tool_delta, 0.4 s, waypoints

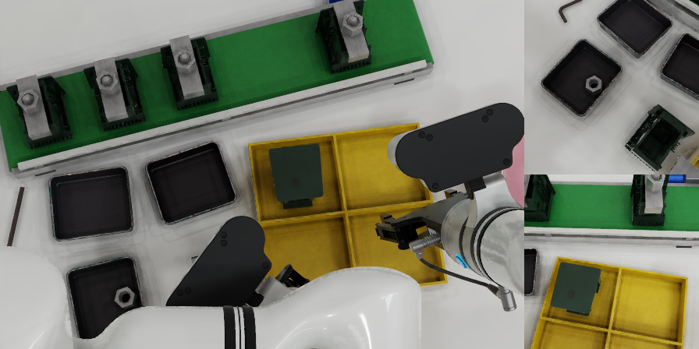R 155 813 164, -11 94 31, 94 0 35, 61. L -5 838 75, -22 96 17, 61 0 79, 9. Camera 950, 0 97 24, 100 0 0

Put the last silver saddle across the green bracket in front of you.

R500500500500500500501 L536504515500500500491
